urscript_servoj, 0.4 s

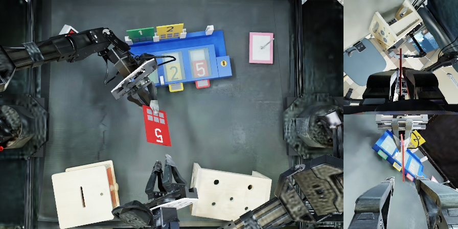R joints 31 36 -32 -60 108 61, -84 8 231, 89 14 -44, 42 -66 63, 30. L joints 35 22 22 -86 82 -8, 41 33 176, -80 -59 -13, 40 -67 63, 2. Camera -1 1 853, 5 -2 -100, 0 -100 2
servoj([0.5421, 0.6332, -0.5540, -1.0558, 1.8763, 1.0667]) # right
rq_move(134) # right
servoj([0.6142, 0.3772, 0.3778, -1.4974, 1.4381, -0.1314]) # left
rq_move(245) # left

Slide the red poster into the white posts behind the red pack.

servoj([0.5227, 0.6326, -0.5386, -1.0584, 1.8510, 1.0670]) # right
rq_move(135) # right
rq_move(255) # left
